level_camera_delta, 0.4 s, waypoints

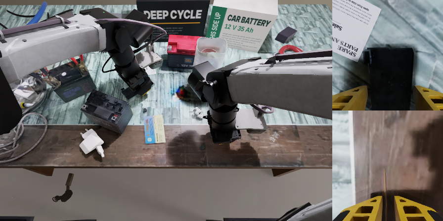R 159 498 200, 26 96 1, 5 0 -100, 11. L -93 498 375, 14 98 11, 64 0 -77, 47. Camera 511, 0 87 49, 100 1 0

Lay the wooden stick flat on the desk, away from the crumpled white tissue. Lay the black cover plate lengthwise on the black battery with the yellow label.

R503503500499499500489 L494508494498500503485
